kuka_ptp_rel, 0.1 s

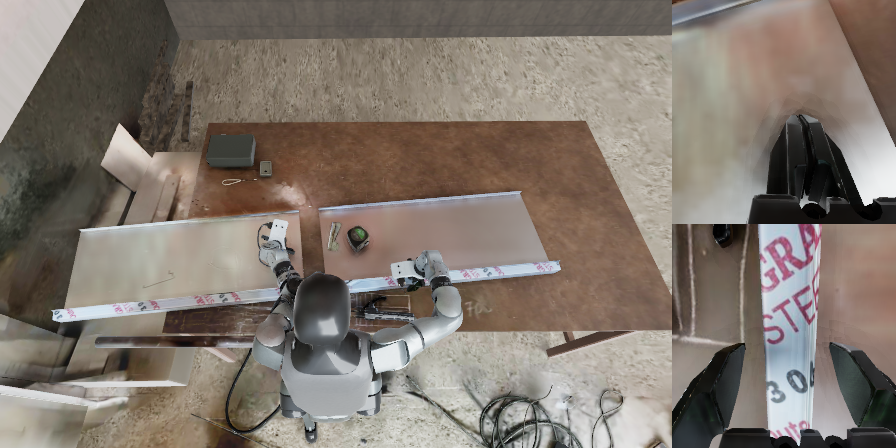R joints -59 -68 57 28 9 -9 71, 278 -248 36, -3 24 -97, 99 11 0, 59. L joints -76 -5 77 38 88 26 -45, 427 182 13, 66 -12 -75, -20 -98 -2, 0. Camera -145 -18 1160, 49 1 -87, 3 -100 1

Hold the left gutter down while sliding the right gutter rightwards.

R: PTP_REL {A1 -0.04, A2 -0.34, A3 -0.11, A4 -0.46, A5 0.15, A6 0.26, A7 0.19}
R: GRIP(59.7)
L: PTP_REL {A1 -0.77, A2 0.30, A3 -0.28, A4 0.25, A5 0.29, A6 0.86, A7 -0.28}
L: GRIP(0.5)
